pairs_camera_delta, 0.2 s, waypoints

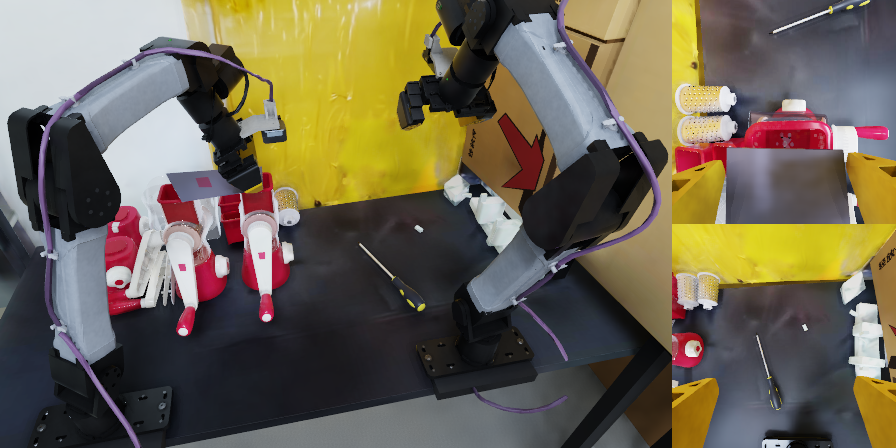R 175 -180 722, -13 31 94, 98 -12 18, 93. L -153 -96 780, 41 63 66, 24 63 -74, 78. Camera 665, 1 -77 -63

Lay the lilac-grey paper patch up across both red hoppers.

R: position x=+0 y=-1 z=-1 rotation rx=+0.1 ry=-0.1 rz=+0.1 grip=+1 | L: position x=-1 y=+1 z=-1 rotation rx=-0.1 ry=+0.2 rz=+0.0 grip=-2
